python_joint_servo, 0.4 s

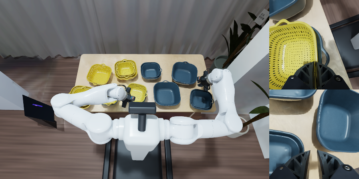R joints -65 -16 69 -81 -3 -2 76, 435 -468 149, 29 19 -94, 96 -9 28, 12. L joints 22 -29 3 -128 -14 39 -40, 307 60 103, 17 -41 -90, -92 26 -29, 2. Camera -193 31 1240, 46 0 -89, 1 -100 0
right.servo_j([-1.134, -0.273, 1.197, -1.411, -0.051, -0.035, 1.321])
right.gripper.move(0.012)
left.servo_j([0.383, -0.499, 0.053, -2.241, -0.240, 0.672, -0.693])
left.gripper.move(0.002)

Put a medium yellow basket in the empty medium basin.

left.servo_j([0.418, -0.514, 0.073, -2.216, -0.222, 0.662, -0.655])
left.gripper.move(0.015)
